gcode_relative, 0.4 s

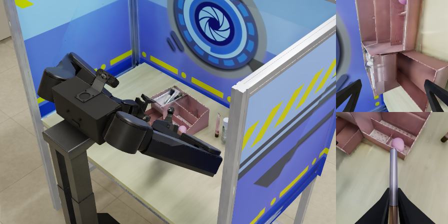R 404 -30 115, 60 26 -76, 40 -91 0, 12. L 478 174 96, 87 -18 -47, -46 5 -88, 97. Camera -744 -1095 1513, 57 53 -63, 69 -73 0

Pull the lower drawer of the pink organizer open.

T1 G91 G1 X0.0 Y0.0 Z0.0 A0.0 B0.0 C0.0 S5.1
T2 G91 G1 X-13.4 Y1.6 Z3.2 A-0.1 B-0.2 C0.0 S97.1
